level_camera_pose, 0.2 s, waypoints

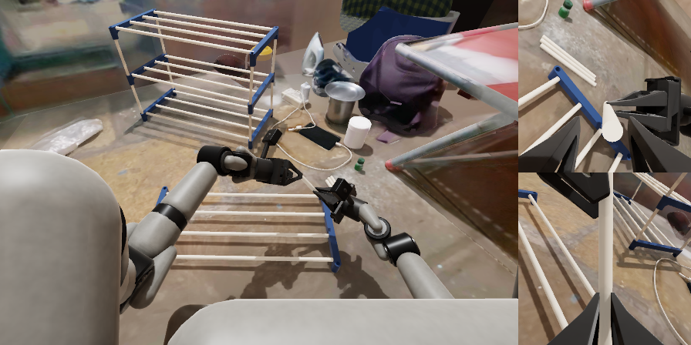R 172 569 473, -71 20 67, 57 -38 73, 9. L 100 516 488, 85 46 25, 51 -59 -63, 39. Base. Camera 747, 0 72 69, 100 -1 0
R543642368429520567557462573009 L525629372585546525551441437039 B500500500

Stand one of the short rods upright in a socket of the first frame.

R543642368429520567557462572000 L527629373585546526551441437040
